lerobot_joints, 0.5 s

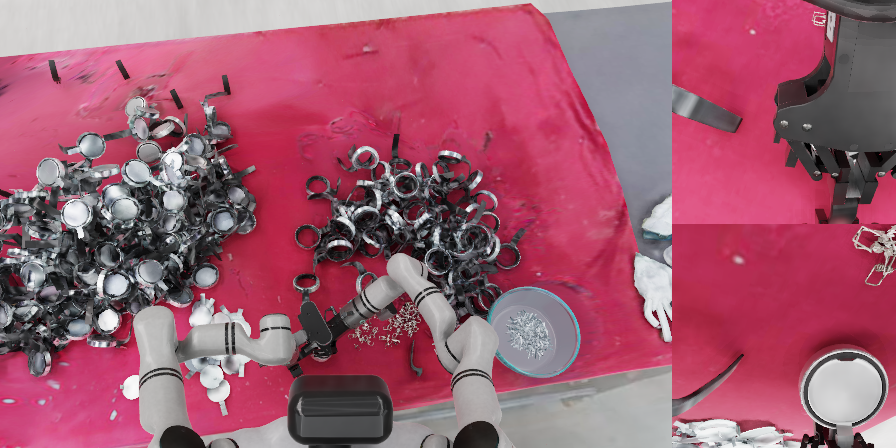R joints 55 114 -108 -33 -85 -83 251, 250 48 71, -39 69 -62, -88 -48 1, 11. L joints -54 -99 145 101 124 82 -204, 229 88 32, 2 -3 -100, -88 -47 0, 17. Camera -5 2 1340, 42 -2 -91, -2 -100 1
{"right_j1.pos": 55.4, "right_j2.pos": 114.2, "right_j3.pos": -108.3, "right_j4.pos": -32.6, "right_j5.pos": -85.3, "right_j6.pos": -83.1, "right_j7.pos": 250.8, "right_grip.pos": 17, "left_j1.pos": -54.0, "left_j2.pos": -99.0, "left_j3.pos": 145.1, "left_j4.pos": 100.5, "left_j5.pos": 124.4, "left_j6.pos": 82.2, "left_j7.pos": -204.1, "left_grip.pos": 27}

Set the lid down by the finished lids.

{"right_j1.pos": 55.5, "right_j2.pos": 114.4, "right_j3.pos": -108.4, "right_j4.pos": -31.9, "right_j5.pos": -85.2, "right_j6.pos": -83.0, "right_j7.pos": 250.3, "right_grip.pos": 41, "left_j1.pos": -54.0, "left_j2.pos": -99.0, "left_j3.pos": 145.1, "left_j4.pos": 100.5, "left_j5.pos": 124.5, "left_j6.pos": 82.0, "left_j7.pos": -204.1, "left_grip.pos": 0}
